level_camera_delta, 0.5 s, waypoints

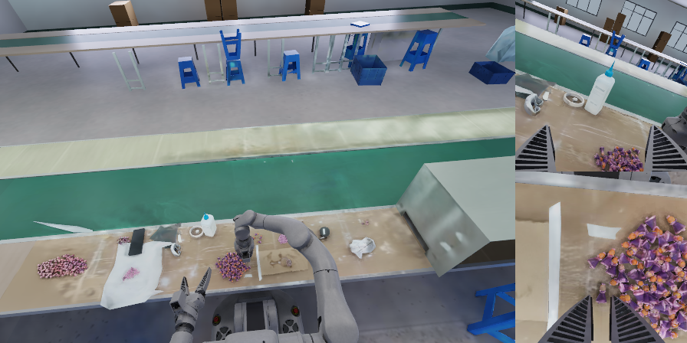R -107 1262 558, -1 100 1, -98 -1 -17, 22. L -313 1081 400, -5 35 93, 92 -34 18, 119. Camera 1291, -2 72 70, 100 3 0

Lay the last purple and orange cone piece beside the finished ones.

R501510498500500500501 L500500500500500500501
